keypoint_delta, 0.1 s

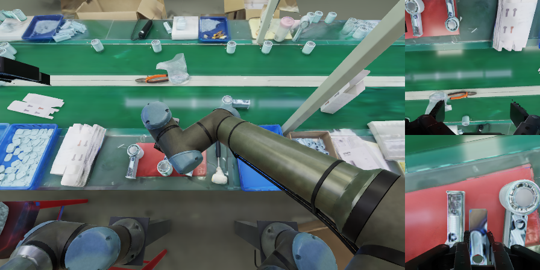R -119 659 222, 0 100 0, 98 0 -18, 24. L -406 286 281, 3 87 49, -100 -1 6, 88. Camera 760, 0 90 43, 100 0 0

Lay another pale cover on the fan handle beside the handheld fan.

R490504511523499496476499505 L500500500
